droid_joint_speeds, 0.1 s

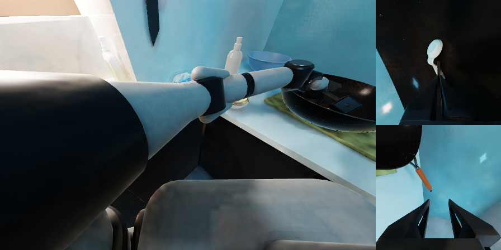R joints 59 49 128 -149 -21 38 -72, 215 -536 236, 49 -86 -13, 19 -4 98, 41. L joints -67 -32 -60 -57 -30 -2 -51, 426 -439 48, 15 -67 -72, -18 70 -69, 5. Torso joints 359. Base. Camera 63 61 311, 70 -1 -72, -1 -100 0

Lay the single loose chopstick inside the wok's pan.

[0.00, 0.00, 0.00, 0.00, 0.00, 0.00, 0.00, 0.53, 0.00, -0.01, 0.00, 0.01, -0.01, -0.01, 0.00, 0.75, 0.000, 0.000, 0.000, 0.00]
